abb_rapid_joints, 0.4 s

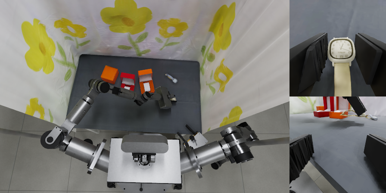R joints -92 63 -4 -81 72 -84 -42, 135 -263 22, 75 64 -14, 65 -76 0, 72. L joints -13 99 37 -67 -44 9 -79, 353 -195 53, 16 -64 -75, -97 -25 0, 34. Camera -27 -3 1301, 30 1 -95, 3 -100 0
T_ROB_R: MoveAbsJ [-91.9,62.5,-4.2,-80.5,71.6,-83.8,-42.4], vmax, fine, tool0;
T_ROB_R: g_MoveTo 72.0;
T_ROB_L: MoveAbsJ [-12.8,99.1,37.0,-67.3,-44.4,8.8,-79.0], vmax, fine, tool0;
T_ROB_L: g_MoveTo 33.9;

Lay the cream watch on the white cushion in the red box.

T_ROB_L: MoveAbsJ [-13.7,97.3,35.5,-70.2,-43.2,10.3,-79.1], vmax, fine, tool0;
T_ROB_L: g_MoveTo 29.5;
